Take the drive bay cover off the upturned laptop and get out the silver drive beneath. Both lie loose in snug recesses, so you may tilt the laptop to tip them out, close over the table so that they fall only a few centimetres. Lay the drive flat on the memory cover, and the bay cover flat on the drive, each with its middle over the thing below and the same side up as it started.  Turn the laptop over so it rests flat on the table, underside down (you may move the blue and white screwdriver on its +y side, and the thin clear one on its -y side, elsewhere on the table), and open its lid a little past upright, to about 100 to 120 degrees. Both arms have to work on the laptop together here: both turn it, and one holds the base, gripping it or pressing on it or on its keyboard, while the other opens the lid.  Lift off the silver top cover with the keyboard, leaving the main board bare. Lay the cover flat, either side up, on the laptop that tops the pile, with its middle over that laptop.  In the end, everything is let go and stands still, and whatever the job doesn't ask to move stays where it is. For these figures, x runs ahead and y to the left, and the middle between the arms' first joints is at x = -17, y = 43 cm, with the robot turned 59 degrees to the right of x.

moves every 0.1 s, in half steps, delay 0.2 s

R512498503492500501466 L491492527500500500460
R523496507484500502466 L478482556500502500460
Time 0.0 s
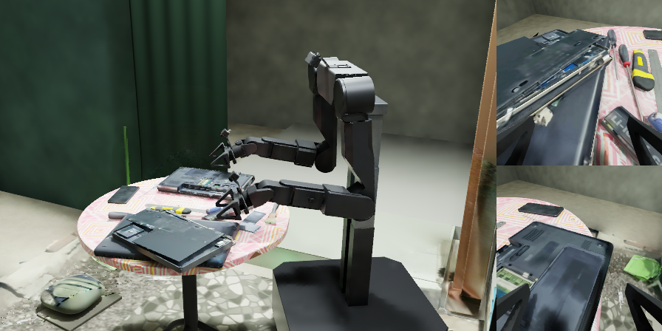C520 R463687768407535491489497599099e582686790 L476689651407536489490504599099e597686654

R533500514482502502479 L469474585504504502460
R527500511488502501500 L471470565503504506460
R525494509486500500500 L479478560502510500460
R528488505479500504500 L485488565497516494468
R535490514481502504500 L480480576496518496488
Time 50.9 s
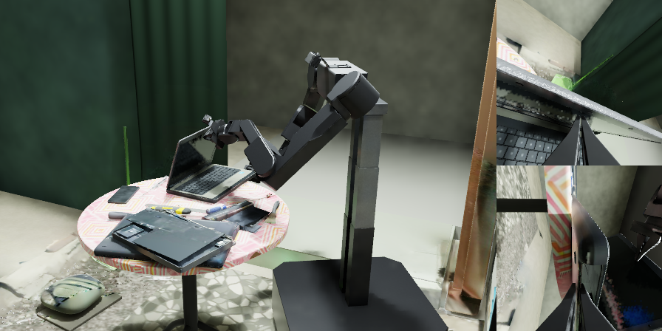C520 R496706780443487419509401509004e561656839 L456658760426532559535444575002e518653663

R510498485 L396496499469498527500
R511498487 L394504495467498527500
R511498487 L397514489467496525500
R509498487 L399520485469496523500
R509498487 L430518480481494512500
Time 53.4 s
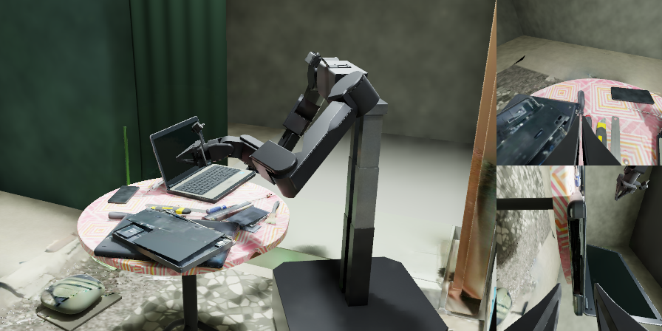C520 R498703794444500417500400501034e562645848 L442651669403525497497501600002e531635613

R465482488 L510502463500492500500
R468488495 L507500473e519512490
R474490495 L506500479502496502500e519514494
R482496496 L505504490
R488496501 L504504498
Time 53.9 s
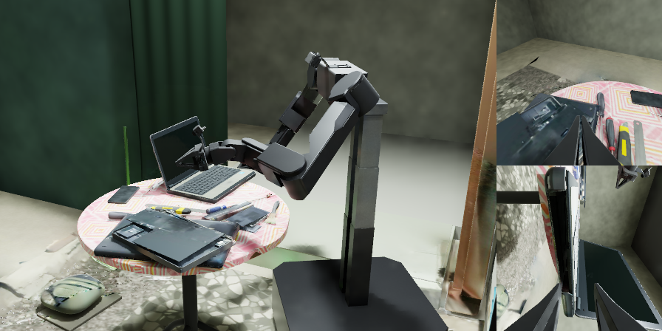C520 R491700793444501417500400499034e559641849 L443650657403524490490502599002e536635608

R490494503 L504502500
R489494505
R489496505 L504502500
R489496505
R489494505
R489494505
R489496505
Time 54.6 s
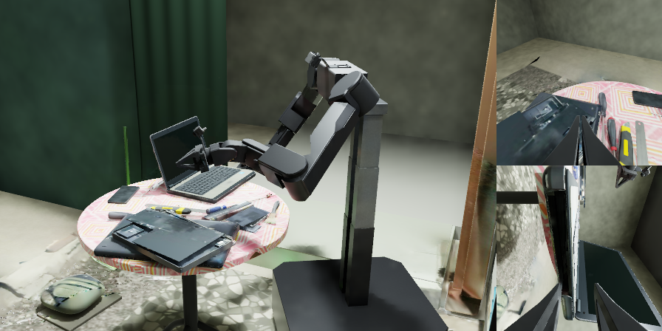C520 R490700792444501417500400499034e559642848 L444651656403524489489502599002e537636608

R489496505
R489494505
R489494505
R489496505
R489496505
R489496505
R489494505
R489494505
R490494503
R489494505
R489494505
R491496505
R491494505
R492494503
R492494503
R491496505
R489496495 L507500487500496500500
R483494486500506502500 L515498471500492500500
R482492480498508502500 L526498448498488500500
R485488472496506502500 L534496429498484502500
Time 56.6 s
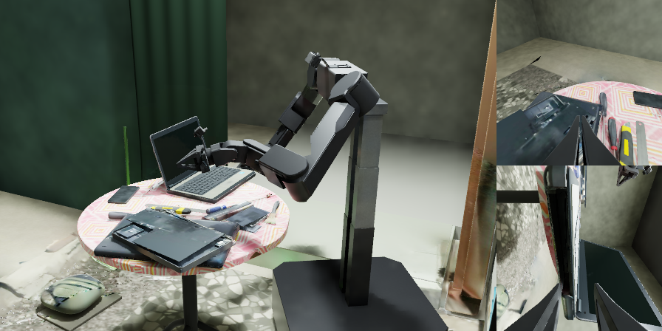C520 R490700792443502418500400498034e559642848 L445651655404523487487501599002e539636607

R485488470496504502500 L544496408500478500500
R485486470496504502500 L553496399500476500500
R485488472 L556492393498476502500
R485490474 L558494394500474502500
R486492482498500504490 L558496396502474500500e568500469
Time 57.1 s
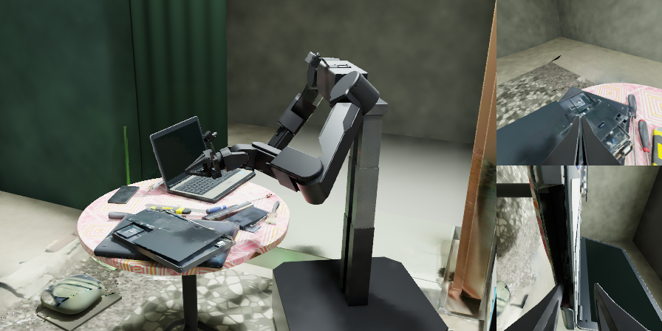C520 R487700787439502421499400498034e558644847 L455649635407521470470502595002e549635600

R489492487498502504490 L555496399500474500500e567500473
R490496495500502502495 L556494393500474502500
R492496495 L554494393500474500500
R492500497498502500491 L558492390500472500500
R494506499498502500491 L556492393500474502500
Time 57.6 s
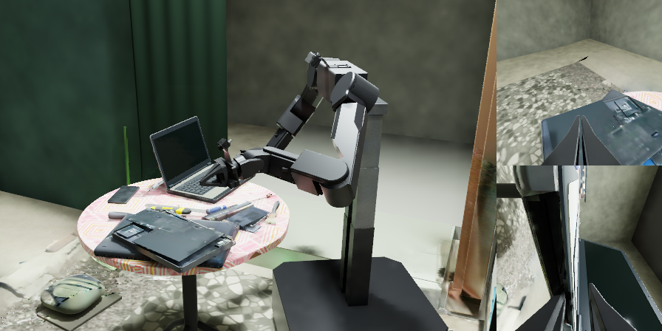C520 R486700783439501421500400499023e557646846 L469648609416520449448501586002e565633592

R494508501500502500481 L558494394500474502500
R493510507500502500487 L558494390500472500500
R491506509 L546494406498476500500e547500495
R491502509 L537496420498480500500e536506498
R491500509 L526506443502484498500
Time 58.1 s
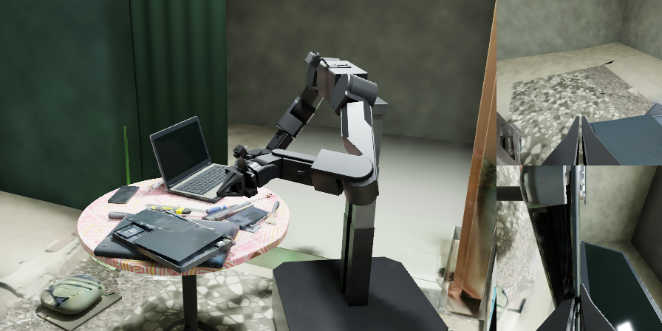C520 R486701782440500420500400500004e557647845 L483646584429518432431499572002e579630588

R491500509 L521508454500488498500
R491500509 L514502465500492500500
R491500509 L513504469500492498500
R491500509 L506502483
R491500507 L503502488
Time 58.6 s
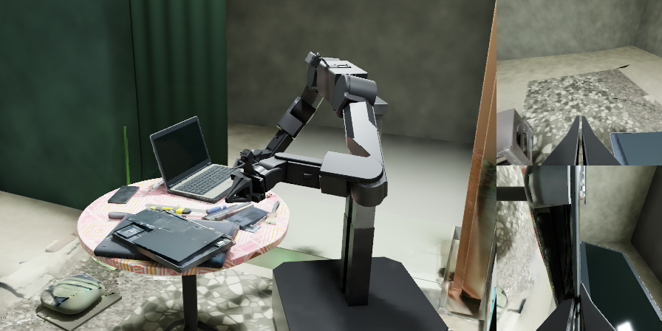C520 R486702782440500420500400500004e557647845 L488645573436517425424499565002e585631587

R493500507 L503502490
R495500506 L503502490
R495500506 L503502490
R495500506 L503502490
R493500505 L503502490
R495500506 L501504492
R495500506 L500504496
R495500506
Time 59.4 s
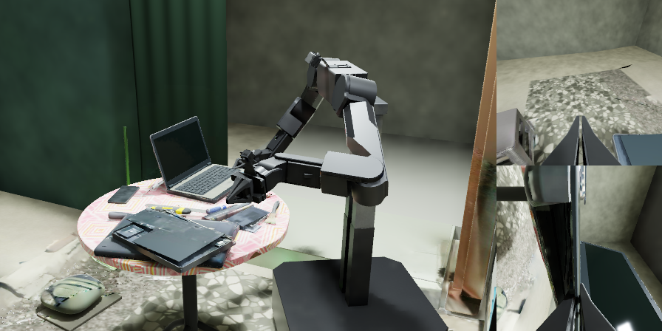C520 R486702782440500420500400500004e557647845 L489645572437517425423499564002e585630587

R495500506
R495500506
R495500506
R495500506
R495500506
R495500506
R495500506
R496494504
R498486504
R500472500498502504497
R504460500496500504497
R510442497493500505497
R515422490491498507497
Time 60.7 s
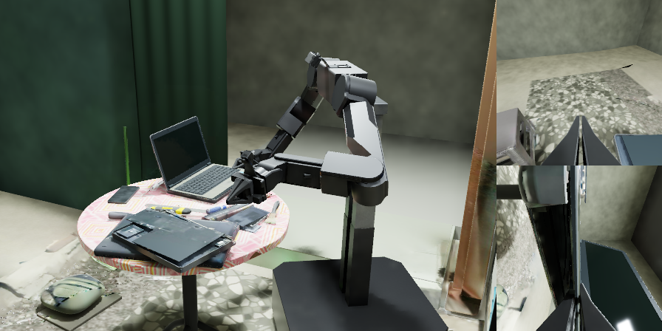C520 R485701782439500421500400500004e557646845 L489646571437518424423500564002e585630587

R528400463491496507497
R541384436491494507497
R552382407489488507497
R550388395487486505497
R531406383487488505497
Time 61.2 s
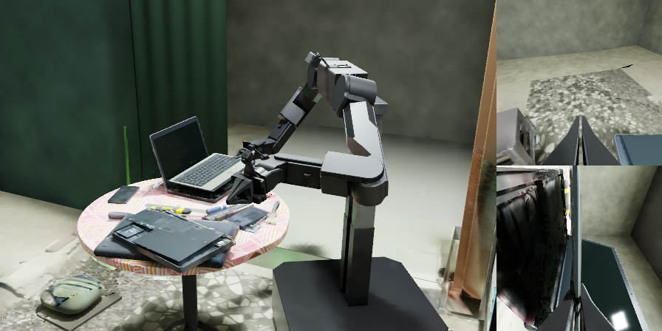C520 R488688780435501424501400498004e559637851 L489646571437518424423500564002e585630587

R516418375489488507497
R494430367487490507497
R488436354485490506497
R490444350485490506497
R491446356487490507497
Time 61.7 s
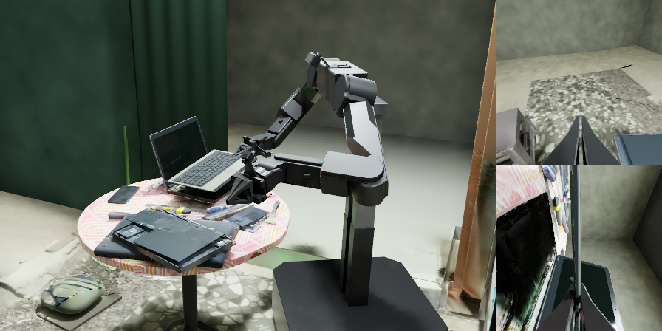C520 R487678758436504424499400496004e556639849 L489646571437518424423500564002e585630587

R489448360489490505497
R489446362489490505497
R489444362489490507497e453564412
R489446364489490507497e452560406
R482454371489494505497
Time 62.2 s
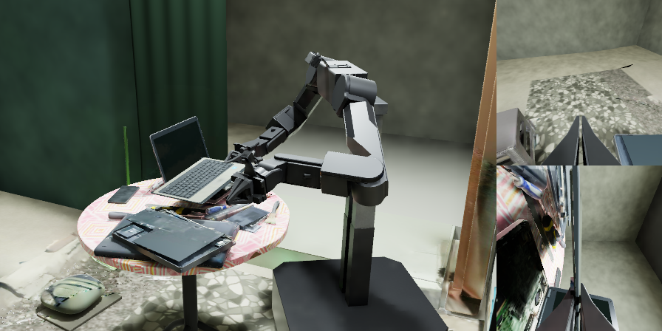C520 R479676728437505423498400496004e544656832 L489646571437518424423500564002e585630587

R473460378495496506497
R475464377496496504497
R482466373494494503497
R484466371494492503497
R480466373496494504497
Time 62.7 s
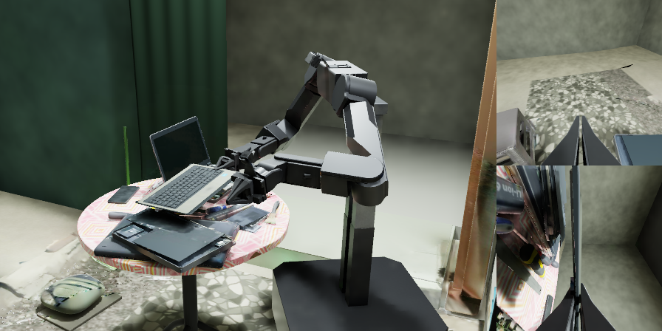C520 R471673699437505422498400496004e531666808 L489646571437518424423500564002e585630587

R477466377496496504497
R477468375496496504497
R482472383498494504497
R485476394498494504497
R491488421
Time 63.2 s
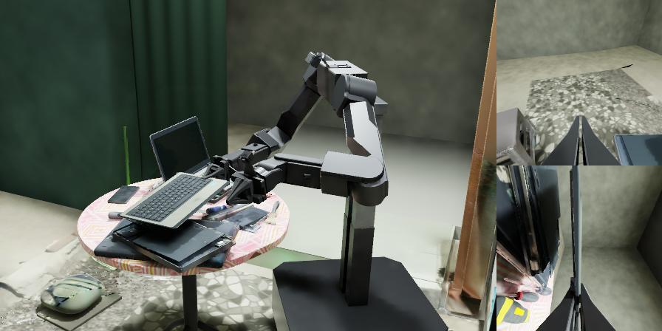C520 R463670671438505422497400496004e521667782 L489646571437518424423500564002e585630587

R495500435498496502497
R503520450
R505524458
R510526463498496502497
R512526465
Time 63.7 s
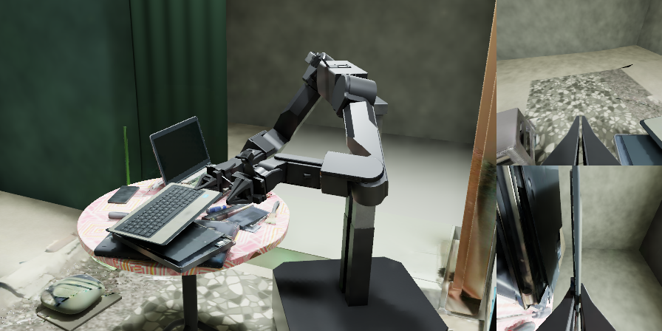C520 R458675657438506422497400494004e517665766 L489646571437518424423500564002e585630587

R517512472498494502497
R521500476496494502497e495494487
R520486480494494501517e494494495
R518482482496492504517
R511478487495494506534
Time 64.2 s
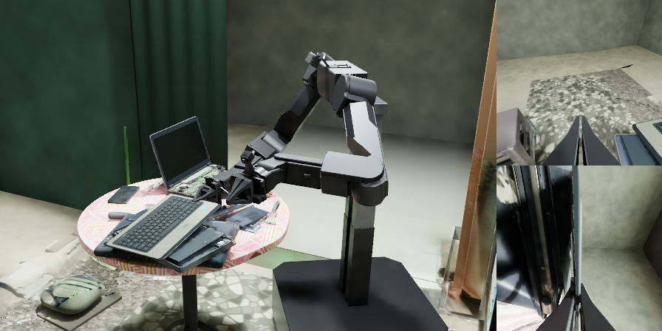C520 R458683654437508423496400493005e517664761 L489646571437518424423500564002e585630587

R513488487498494504522
R515490488498496502531
R513492487498496502521
R515492488498494502532
R515494488498494502522e492494497
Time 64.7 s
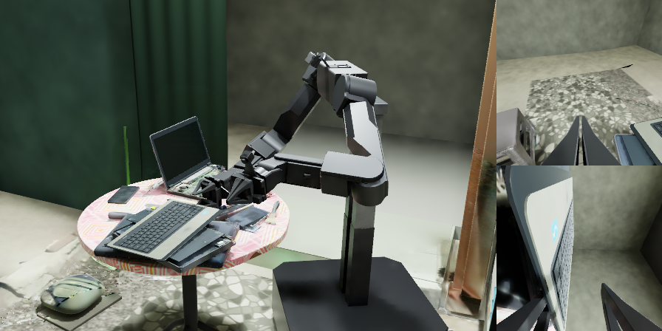C520 R458682653438506422497400494053e517664761 L489646571437518424423500564002e585630587

R515492488498496502532e492492497
R513500491500496502522
R525504509500496500512
R537508526
R548500539
